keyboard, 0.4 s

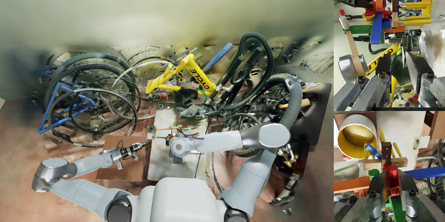R 14 959 275, -15 92 36, -99 -17 2, 16. L -132 1014 285, 92 -2 40, 0 100 3, 19. Camera 1187, -1 89 46, 100 1 0

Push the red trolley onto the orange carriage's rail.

R> d11 k1 L> x1
